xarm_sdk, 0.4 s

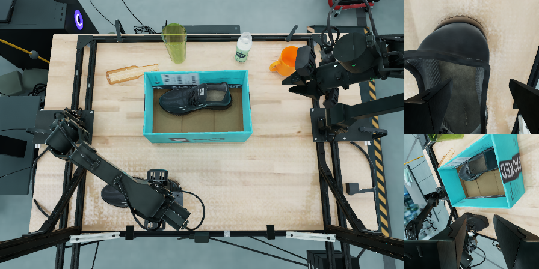R 26 -226 339, 7 69 -72, -31 -67 -68, 31. L -257 145 78, -3 10 -99, -100 2 3, 66. Camera -244 -4 981, 22 0 -98, -1 -100 0
right.set_servo_cartesian([25.9, -225.9, 338.8, -136.5, 9.6, -16.1])
right.set_gripper_position(334)
left.set_servo_cartesian([-256.7, 145.5, 77.8, 178.3, 5.8, -91.1])
left.set_gripper_position(708)

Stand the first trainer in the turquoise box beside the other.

right.set_servo_cartesian([25.8, -225.9, 338.8, -136.5, 9.6, -16.0])
right.set_gripper_position(341)
left.set_servo_cartesian([-257.2, 145.4, 77.8, 178.3, 5.8, -91.1])
left.set_gripper_position(0)
